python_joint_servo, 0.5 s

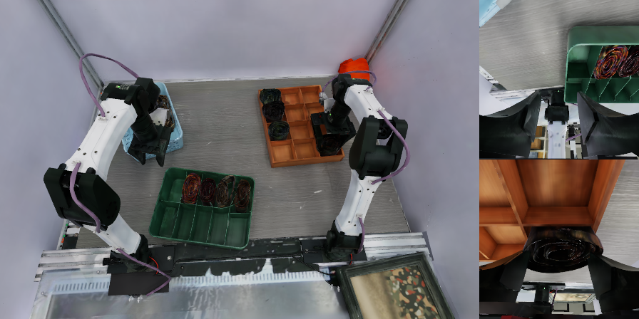R joints -6 122 101 -69 0 -10, 373 -356 59, -1 0 -100, 6 -100 0, 87. L joints -12 98 95 -87 0 -1, 265 251 173, -2 0 -100, -18 -98 0, 52. Camera -104 8 873, 46 -3 -89, -5 -100 1
right.servo_j([-0.109, 2.135, 1.767, -1.206, 0.003, -0.181])
right.gripper.move(0.087)
left.servo_j([-0.208, 1.719, 1.657, -1.519, -0.004, -0.021])
left.gripper.move(0.052)

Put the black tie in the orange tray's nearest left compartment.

right.servo_j([-0.113, 2.115, 1.804, -1.257, -0.005, -0.186])
right.gripper.move(0.054)
